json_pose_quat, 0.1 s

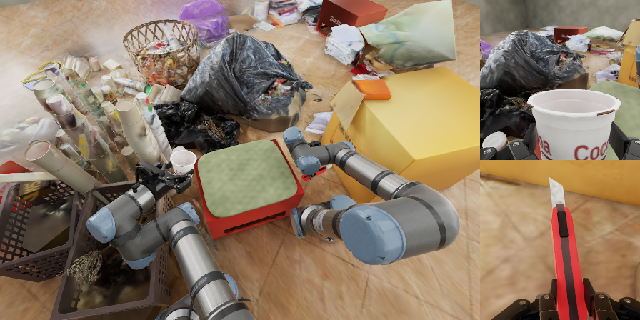R 229 -328 99, -25 -35 -90, -97 17 20, 33. L 381 203 381, 47 -81 -34, -87 -50 0, 79. Camera -97 249 1016, 51 -29 -81, -51 -86 -1
{"right": {"position": [0.229, -0.328, 0.099], "rotation": [0.214, 0.641, -0.735, 0.054], "gripper": 0.033}, "left": {"position": [0.381, 0.203, 0.381], "rotation": [0.286, 0.709, -0.409, 0.498], "gripper": 0.079}}

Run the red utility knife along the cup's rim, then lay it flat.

{"right": {"position": [0.233, -0.324, 0.122], "rotation": [0.213, 0.642, -0.735, 0.054], "gripper": 0.000}, "left": {"gripper": 0.039}}
